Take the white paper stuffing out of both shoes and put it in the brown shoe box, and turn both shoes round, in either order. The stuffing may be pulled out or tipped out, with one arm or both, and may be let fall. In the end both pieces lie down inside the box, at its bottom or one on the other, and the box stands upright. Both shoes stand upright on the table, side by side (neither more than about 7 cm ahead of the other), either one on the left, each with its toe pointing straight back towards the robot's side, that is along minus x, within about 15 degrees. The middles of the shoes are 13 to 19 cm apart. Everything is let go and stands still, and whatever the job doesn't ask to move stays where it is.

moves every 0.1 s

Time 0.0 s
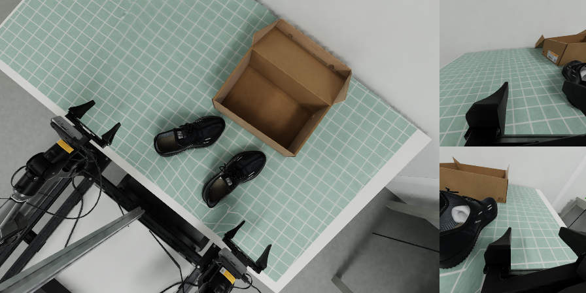C586 R530689195564539567576485437100 L412682292561528574576506436100

L504499498492501502500
L509498497484503504500
L514496497478503506500
L517495497476503506500
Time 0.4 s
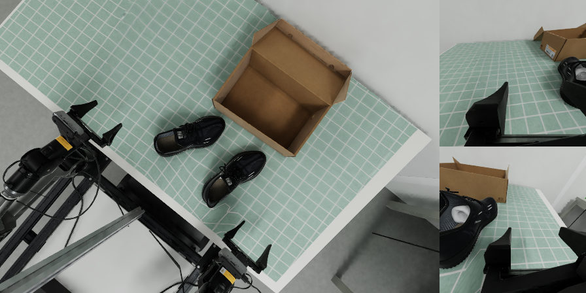C586 R530689195564539567576485437100 L414681291560543567574500433100

L519495498475502507500
L522496498474502507500
L528496496475504507500
L533497493476506508500
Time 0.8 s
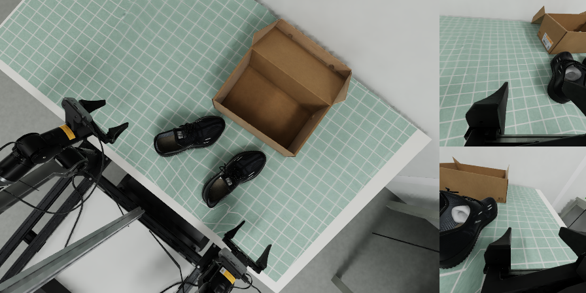C586 R530689195564539567576485437100 L422679290557565550572489432100

L538498489478509509500
L541499487479511511500
L529500490486507508500
L529501488489508508500
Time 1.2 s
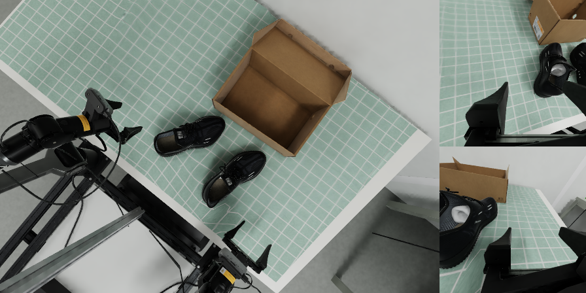C586 R530689195564539567576485437100 L433678287554579530566483427100

L533503485490510510500
L529502488492510509500
L530503487496511510500
L533504485497513512500
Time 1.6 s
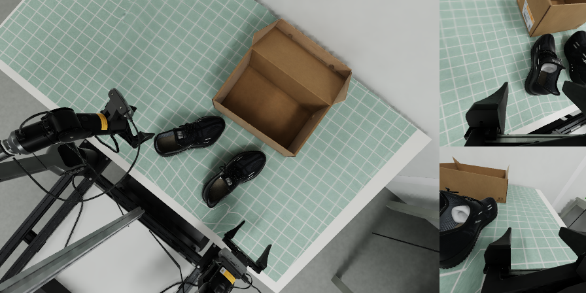C586 R530689195563539567576485437100 L443679282548586517558483420100

L531503486498512511500
L531503486501512510500
L529504485502512510500
L528504486503512509500
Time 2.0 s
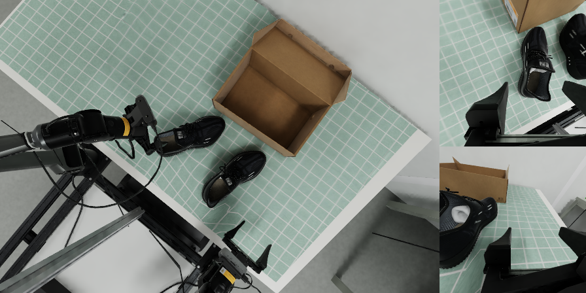C586 R530689195563539567576485437100 L454680277540591511547490412100

L519504491502508507500
L515503492503507505500
L514503493503506504500
L513503493504506504500
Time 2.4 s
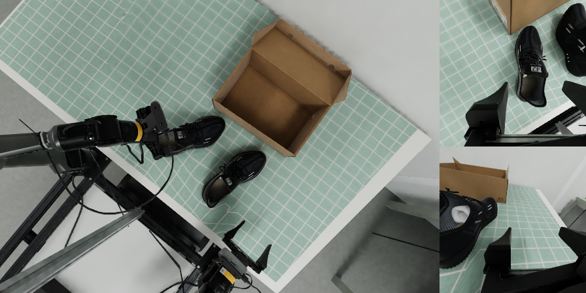C586 R530689195563539567576485437100 L460680274536592511539495408100

L511503494503505504500
L509502495503504504500
L509502496502503503500
L508502496502503503500
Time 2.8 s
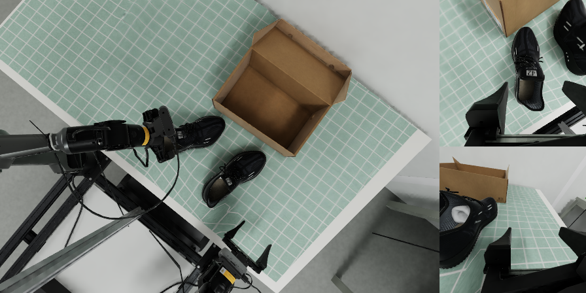C586 R530689195563539567576485437100 L463681273534593512535499406100

L508502496502503503500
L507502497502503503500
L504502498
L502502499
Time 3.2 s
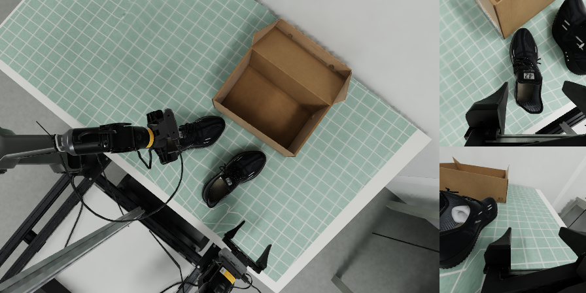C586 R530689195563539567576485437100 L465681272533594512532501405100

L501502499
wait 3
L506515502498500505500
L512528505497499510500
L512530505496500511500
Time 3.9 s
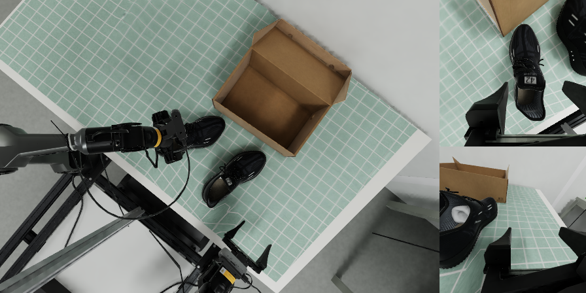C586 R530689195563539567576485437100 L467686272527596512531503405100

L512533505495500512500
L513535505495499512500
L511531504495499511500
L509529503495499512500
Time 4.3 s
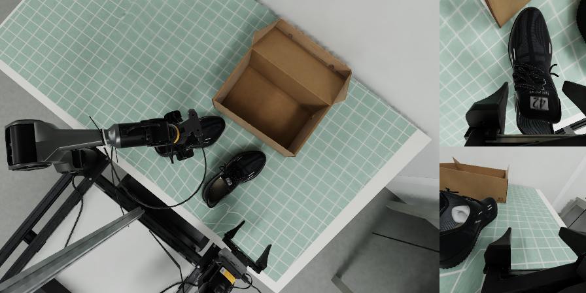C586 R530689195563539567576485437100 L472697274514599508532503405100

L508527502494500513500
L504521501494500513500
L500515500495499512500
L498507499496499507460
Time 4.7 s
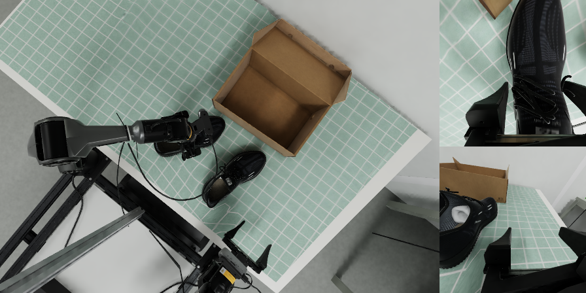C586 R530689195563539567576485437100 L474704275501600504532503405093

L497502499497499504460
L498501499498500501460
L498501499498500501460
L498501499498500501460
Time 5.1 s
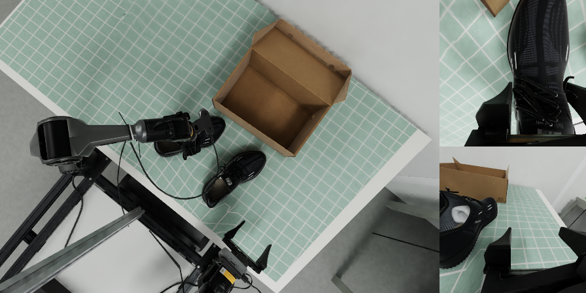C586 R530689195563539567576485437100 L474704275500600503532503405085

L500489490496494495490
L502477481494489489490
L504465476493484484490
L509455475493483479490
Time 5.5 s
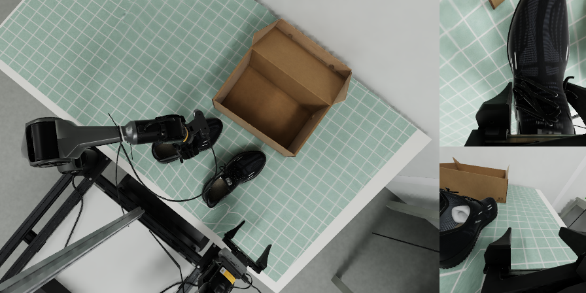C586 R530689195563539567576485437100 L473699270506600498542496409085

L510464482495488483490
L511465486496488482490
L511462487495487481490
L514455488495485477490
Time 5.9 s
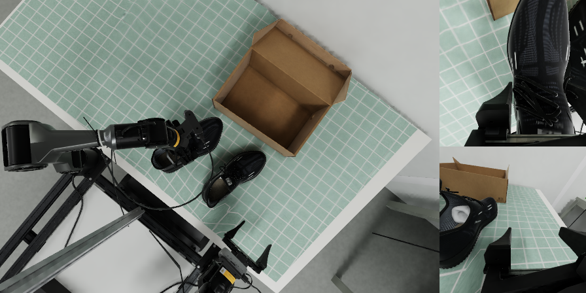C586 R530689195563539567576485437100 L475690266523597497553485416085

L517450491495485475490
L520449496495485474490
L521450500495484474490
L524450504495484474490
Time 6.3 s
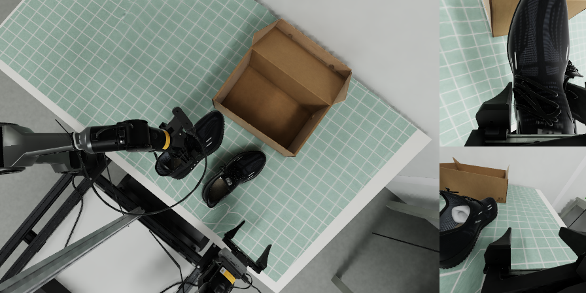C586 R530689195563539567576485437100 L480678265545590498561469427085

L527449506495485473490
L529449511496486473490
L531448514496486472490
L524457512497489478490
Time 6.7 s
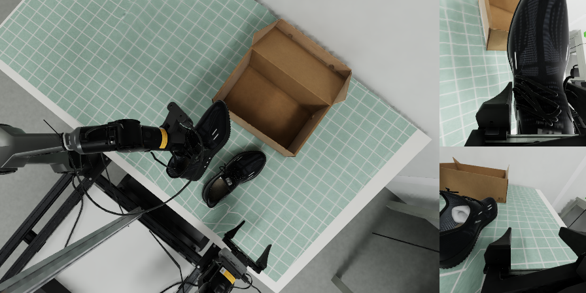C586 R530689195563539567576485437100 L487668267562578502562452438085

L526455515498490478490
L529451519498489476490
L526454518499491478490
L529453520499491476490
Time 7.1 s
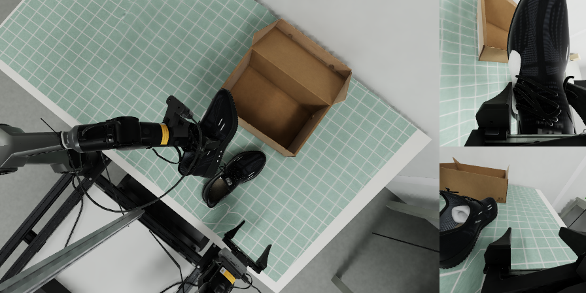C586 R530689195563539567576485437100 L494660270573568507560440446085

L531455522499491476490
L529458520499491478490
L530455522499491477490
L531453524499492475490
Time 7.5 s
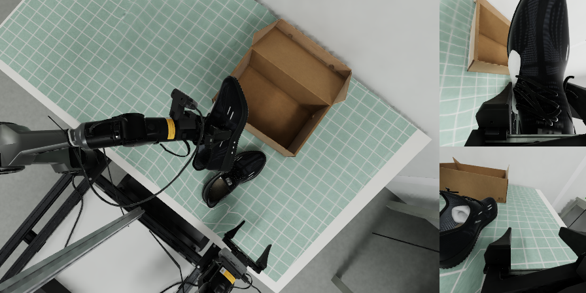C586 R530689195563539567576485437100 L502654276582556512554430453085

L528454523500493476490
R496496503500499507500 L529452525501493475490
R493493507501499513500 L529449526501492474490
R492490508501499515500 L527451525501493475490
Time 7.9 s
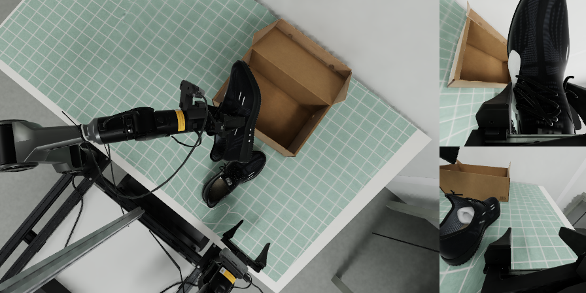C586 R528689196559543568578492437100 L512648283589541518545421458085

R494487509499501516500 L526449527502493474490
R496486510498502518500 L527447528503494473490
R497488509497503516500 L523450525503494474490
R498488511496504517500 L522448527503494473490
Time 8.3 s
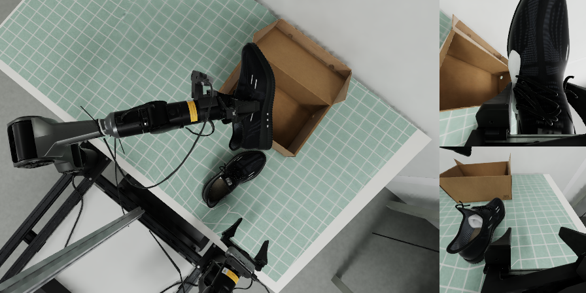C586 R527685199552555566577504436100 L521642290594524523532414460085

R499488513495505519500 L522446529502494471490
R500489512496505516500 L517449526502494474490
R497489517494504515500 L515448527502494472490
R495490520491502515500 L515446529503494470490
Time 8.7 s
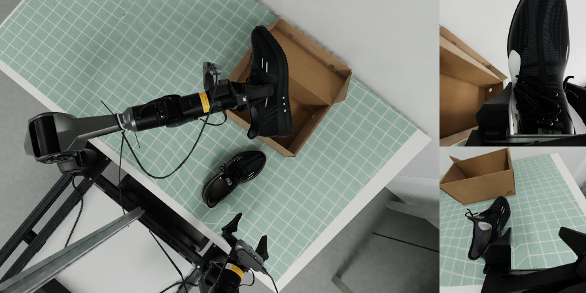C586 R525682204540568561573516434100 L530637298596506528517409461085

R498491516492502510500 L509450524503495474490
R495492518491501509500 L506449526502496472490
R488493524490499511500 L506447528502496470490
R482492529488499511500 L505445531502497466490
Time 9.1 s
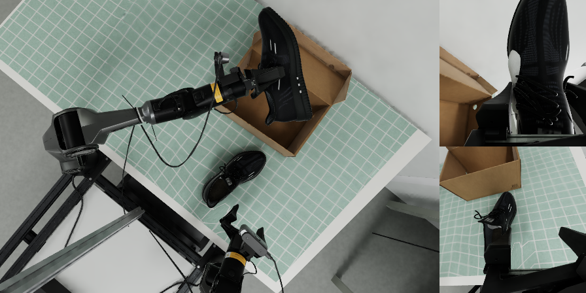C586 R522679211530579554572519433100 L536632307593486533499407464085

R479492531487499510500 L502445531503497464490
R477496531486500507500 L496447529504498464490
R476498531486501505500 L491449526505499465490
R485499521490502503500 L487454516505499473490
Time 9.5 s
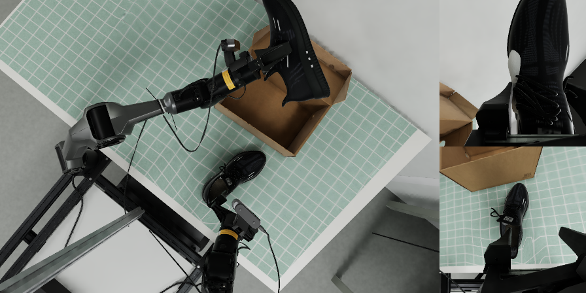C586 R513678221520588542572516432100 L541626317585462535474410464085

R487500517491504501500 L482456511506500475490
R487502516492504500500 L480457509507500476490
R486501517492504500500 L479458508507500475490
R492500513494504499500 L480461505506500479490
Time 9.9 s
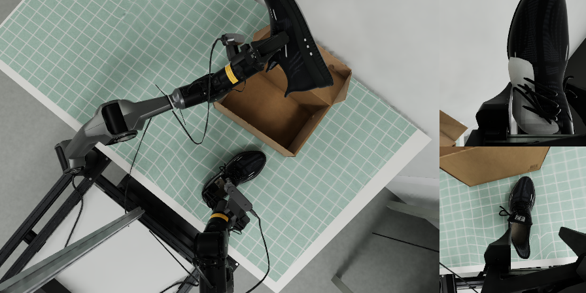C586 R508680227519592533569511429100 L540623321578447534460417462085

R494500511495504498500 L479464503506500481490
R495500509496504498500 L478465501506500483490
R495500509496503498500 L478465500506500483490
R496500508497503498500 L478466500506500484490
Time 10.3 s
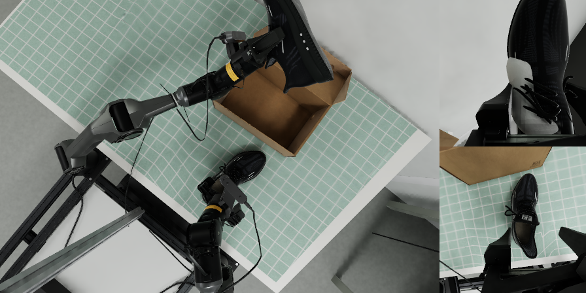C586 R505680229520594529567508427100 L539622323572439533451422461085

R497500507497503498500 L478467500506500485490
R497500507497503498500 L479468500506500485490
R497500507497503497500 L479468500506500486490
R498500507498502497500 L479469499505500487490
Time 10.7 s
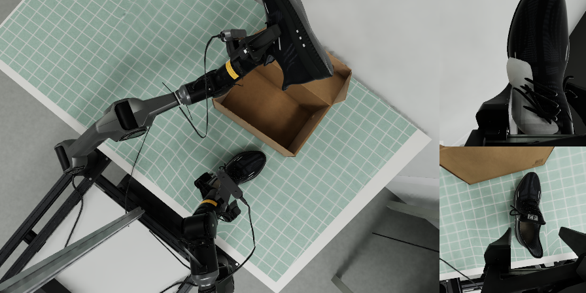C586 R503681232521594527566506425100 L537620324568434531446426460085

R501499504498502498500 L481470498505500489490
R503499503 L482471497505499490490
R503499502 L483471496504499491490
R503499502 L483472496504499491490
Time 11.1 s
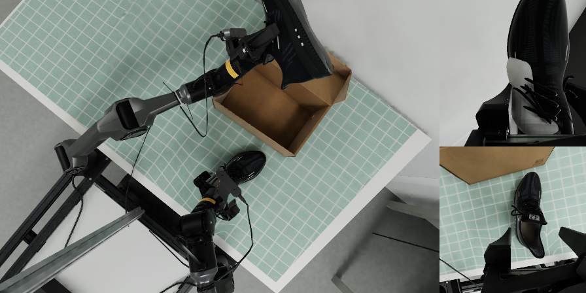C586 R502681232522594526566505425100 L537620324567432530445427460085

R503499502 L483472496504499491490
R503499501 L483472496504499491490
R503499501 L483472496504499491490
R502499501 L484472497504499492490
R503499501 L486475497503499493490
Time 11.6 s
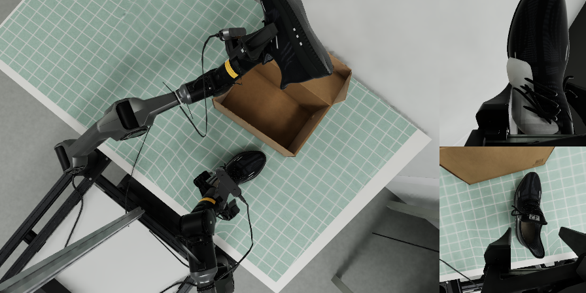C586 R502681232522594526566505425100 L536618324566431530443429459085

R503499501 L487478498503499494490
R503499501 L488479498503499494490
R502499501 L488479498503499494490
R503499501 L488479498503499494490
R502499501 L489481499502499495490
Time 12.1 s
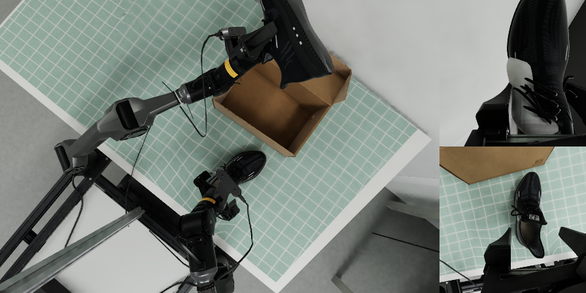C586 R502681232522594526566505425100 L535617323565430529442430459085

R502499501 L489483499502499495490
R502499501 L489483499502499495490
R502499502 L489483499502499495490
R503499502 L489483499502499495490
R502499501 L489483499502499495490
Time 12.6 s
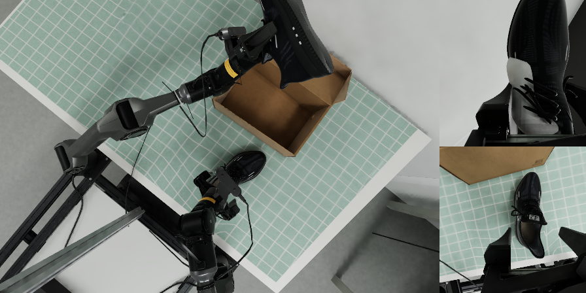C586 R503680232522594525566505425100 L535617323564429529441430459085

R502499501 L491484499502499496490
R502500501 L492486499502499497490
R502499501 L494489499
R502499501 L496492499
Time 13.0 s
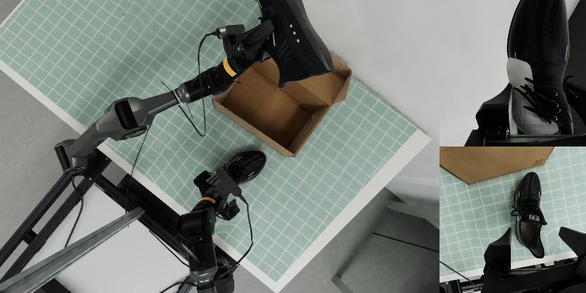C586 R503680232522594525566505425100 L533615323562427529440432458085

R502500501 L497494499
R502500501 L498495499
R502499501 L498495499
R509512506497500502500 L498495499509489503490
R517524510493499505500 L498495499518478507490
R519528511492499507500 L498495499521474509490
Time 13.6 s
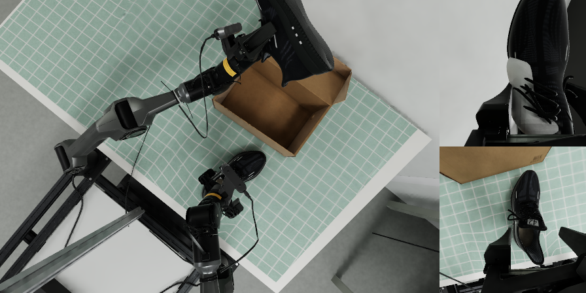C586 R506685233520596519564502423100 L533614323562427529449435443085

R517530515492498509500 L498495500522471510490
R517531518492498510500 L498496500523470510490
R516529518493498509500 L499496499521473509490
R514527517493498510500 L499496499522472510490
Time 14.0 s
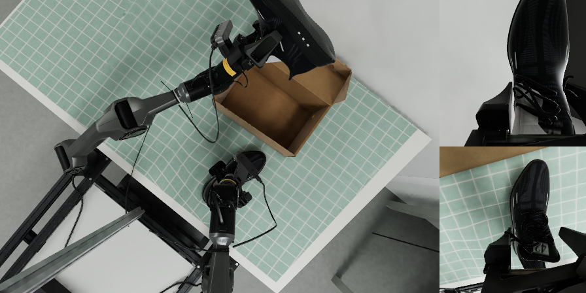C586 R512696237510599508565500424100 L533614324561426529478449417085

R513526516492498511500 L499496500524470510490
R508519511492498510500 L499497500523470510490
R503513505493499509500 L499497500522472510490
R500506500495499506460 L501501500514482507490
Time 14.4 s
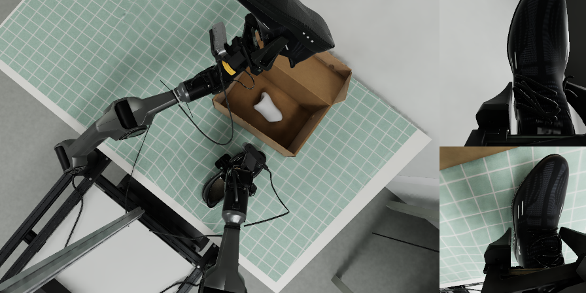C586 R514702241500600501566501425092 L532613324560425529510472405085

R500502499498500503460 L501501500507491504490
R501500500499500501460 L501501500502497502490
R501500500499500501460
R501500500499500501460
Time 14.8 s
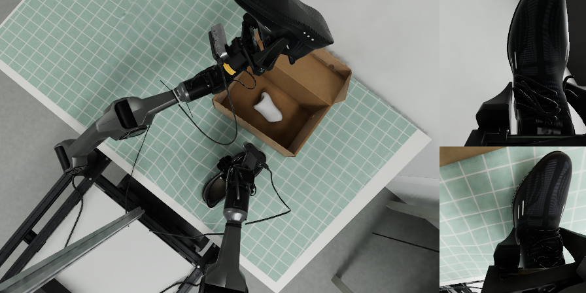C586 R514702241499600500566501425083 L532613324560425529515476404085

R501500500500500501460
R506487495503507500490 L502501500512484507490
R511474491507513500490 L501500500524469512490
R512472490507514500490 L501500499525468512490
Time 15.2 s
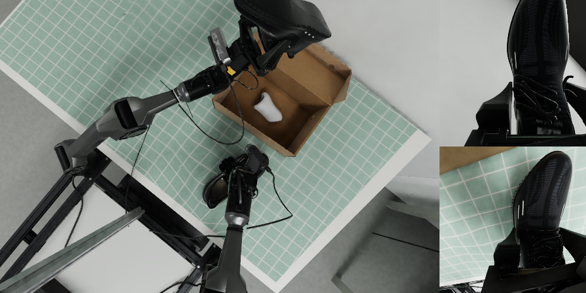C586 R516699240499600502561502421083 L532613324560425528535492406085

R514464490510515499490 L501500500527464513490
R515461489512516498490 L501500500529461514490
R513465490511514498490 L501500500527465513490
R516464492513514497490 L501500500528463514490
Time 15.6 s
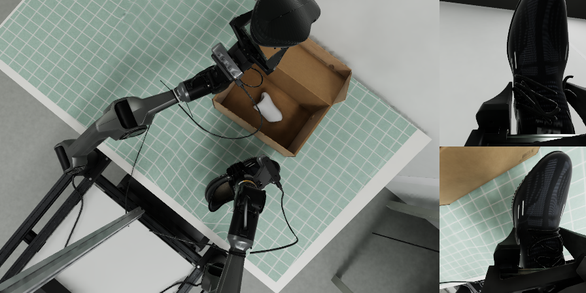C586 R521689237503599513549510413083 L532613324560425528566527430085

R520462494514514496490 L501500500531460515490
R518466496513512496490 L501500500527464513490
R520465501515511494490 L500499500528462514490
R524462506518510492490 L500499500531459515490
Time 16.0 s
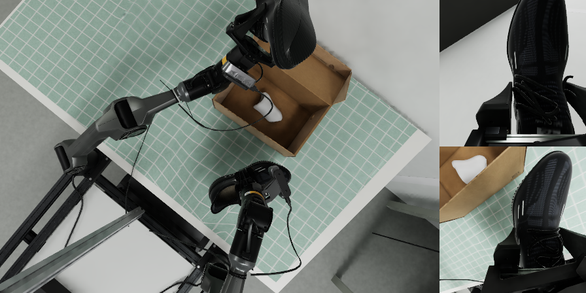C586 R526680234508597523538518409083 L532613324560425527580555476085

R522466508516508493490 L500499500526466513490
R525463513518508492490 L502495496519479513490
R527459516520509491490 L504492492512490515490
R524461515519508491490 L505491492507496513490
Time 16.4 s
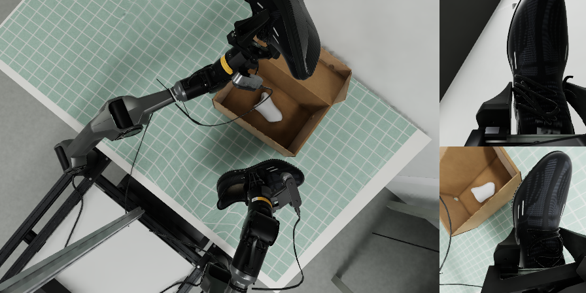C586 R532673237517592535531529409083 L533612323565428525572569509085

R526458518521508490490 L505491489506497515490
R528456520522508490490 L504493488506497517490
R525460519520507491490 L504496490505498515490
R526457521521507491490 L502497488505498516490
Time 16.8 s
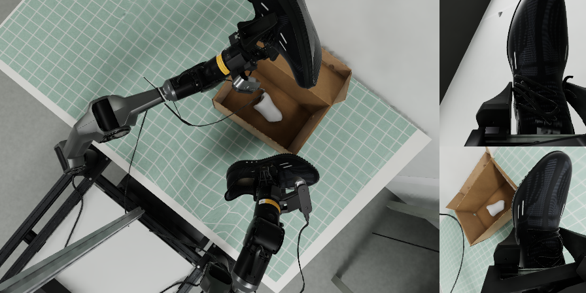C586 R539665241526584547526541413083 L534609319575438522560578516085

R528454522523508490490 L500497486505497518490
R525456520521507491490 L499499488504497516490
R527454522523507491490 L496499485504497517490
R528452524524507491490 L493500483503497518490
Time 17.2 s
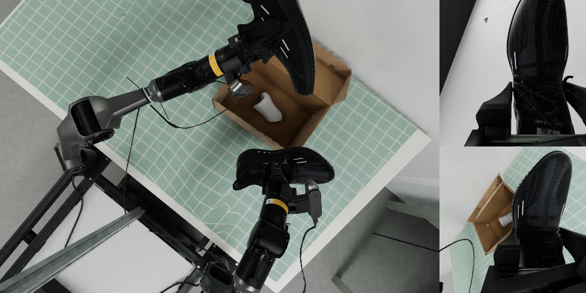C586 R546658246535574558523553418083 L532609316585452523543587522085

R525456522522507492490 L494501483503498516490
R526456525523506492490 L491503480502498516490
R528455527524506492490 L488506477502498518490
R526457523522505492490 L489506480501498516490
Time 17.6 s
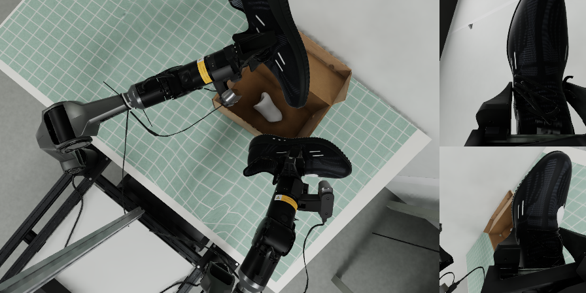C586 R553651253542561567521566427083 L528610310592469524525593525085

R525453524523505491490 L485508478500499516490
R526450526525505491490 L481511476500499517490
R523453523523504492490 L483511478499499515490
R523451522524504491490 L481513476499499516490
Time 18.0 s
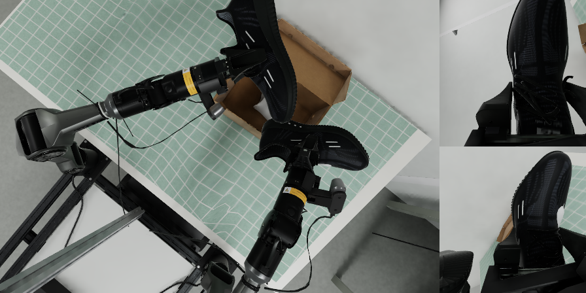C586 R560644260548547574520576439083 L522613303596485526508596526085

R522449522525503490490 L478517474499499517490
R519450520524503491490 L480516477499500516490
R517449519524502491490 L479519476500501516490
R514447518525501491490 L477521476500501516490
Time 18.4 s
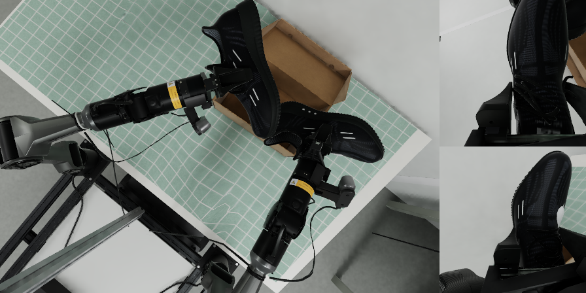C586 R565638266553531579521585452083 L514618295596502526490596526085

R513447518525500491490 L477523475500501516490
R510446517525500490490 L477525475499502516490
R508445515525499491490 L476526475499503516490
R506445514526499491490 L474528474499503517490
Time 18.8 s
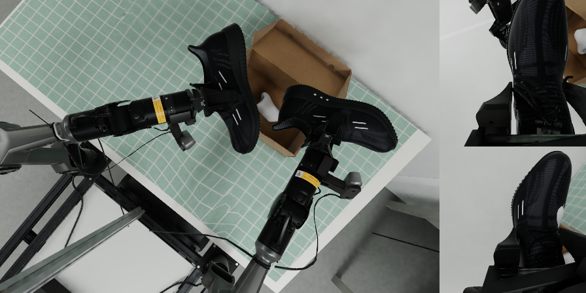C586 R569632273553514583525591468083 L505625287595519525474593527085

R503452508521499493490 L483520481499502512490
R501452507521499493490 L483521482500502512490
R499451508522498493490 L481523481501503513490
R498448510524497492490 L476528477501504515490
